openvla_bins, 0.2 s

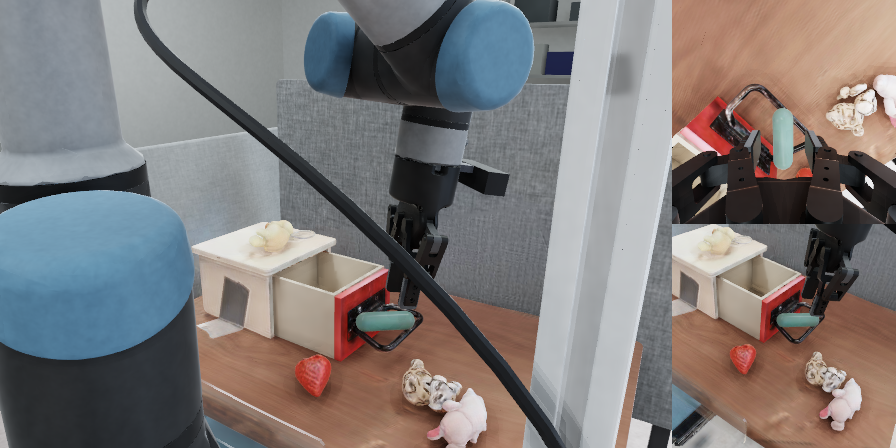R 80 75 618, -15 95 26, 21 29 -93, 40. Camera 354, 0 -96 -30

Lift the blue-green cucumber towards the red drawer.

127 136 130 128 128 127 120
